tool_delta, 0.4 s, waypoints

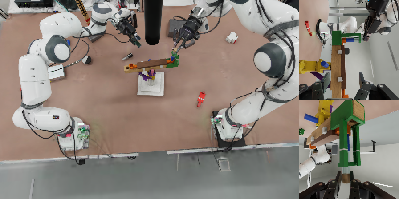R 136 753 503, -57 24 -79, 82 5 -57, 18. L -65 843 609, 64 -1 -77, 0 -100 1, 60. Camera 1164, 0 96 29, 100 0 0

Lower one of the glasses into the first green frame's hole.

R500500500500500500526 L500500500500500500499
